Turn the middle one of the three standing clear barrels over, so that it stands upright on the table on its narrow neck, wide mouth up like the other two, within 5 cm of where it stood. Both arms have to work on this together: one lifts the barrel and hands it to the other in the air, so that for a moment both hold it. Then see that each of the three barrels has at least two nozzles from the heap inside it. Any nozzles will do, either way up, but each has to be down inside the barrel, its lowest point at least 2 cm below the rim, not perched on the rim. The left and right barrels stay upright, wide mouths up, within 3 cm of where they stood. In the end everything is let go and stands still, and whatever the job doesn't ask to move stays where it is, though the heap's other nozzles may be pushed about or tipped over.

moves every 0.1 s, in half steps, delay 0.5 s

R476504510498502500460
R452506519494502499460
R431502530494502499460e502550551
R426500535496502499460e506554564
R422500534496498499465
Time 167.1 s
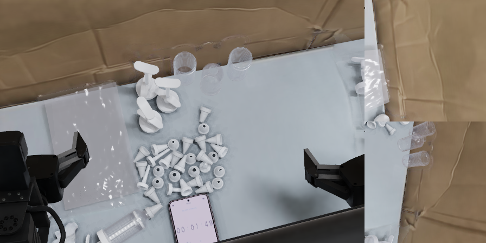C577 R562691292470557577593500537106e603631173 L447692293493558581600501507107e463651165

R447500522498500502478
R449500523496502501492
R441508523492502499500e488544563
R424500534494502499500e483550578
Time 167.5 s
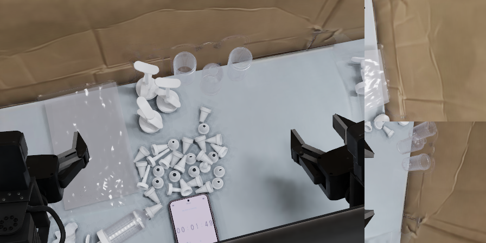C577 R554694296474561575594500534060e601637179 L447692293493558581600501507107e463651165

R450500527
R448498525498500500500
R449506521494502499500
R445500522e477524555
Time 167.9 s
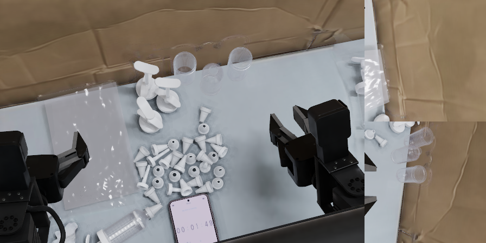C577 R541695300475565572595501532032e596646189 L447692293493558581600501507107e463651165

R455500520498500500500e494520554
R468502518498500498500
R471500513
R476502508e500508533
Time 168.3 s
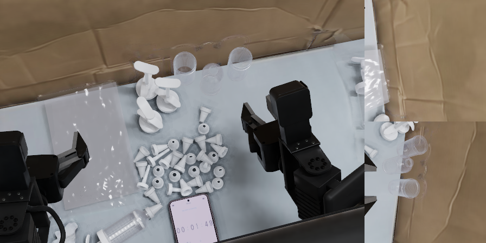C577 R531696305477568570595500531032e592653200 L447692293493558581600501507107e463651165

R480502506498500500500e511508537
R488500510
R484500507
R485502505498500500500
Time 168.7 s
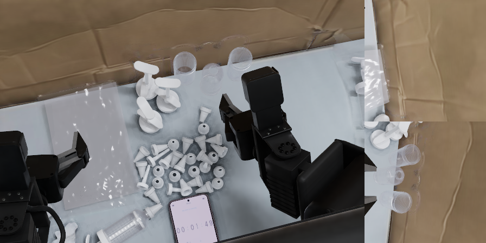C577 R525697308478569569595500530032e589656207 L447692293493558581600501507107e463651165

R483502505e508504532
R489498504e515504529
R499500504
hold
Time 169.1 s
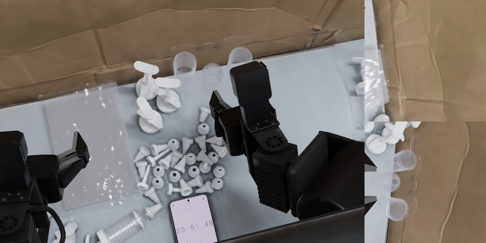C577 R521697310479570568595500530032e589657212 L447692293493558581600501507107e463651165

hold
hold
hold
R493504527
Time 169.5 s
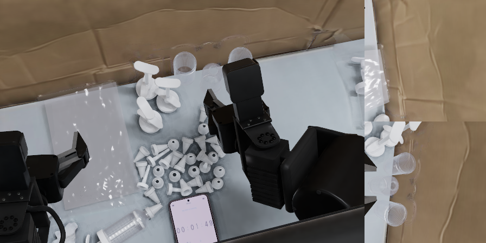C577 R519697310479570568595500530032e589658216 L447692293493558581600501507107e463651165

R488508553
R485514568 Le468496496
R485520570e496504577 Le458494496
R488528551e510500565
R496532534
R498524510498498498494
R500508502498500500494 Le472494499
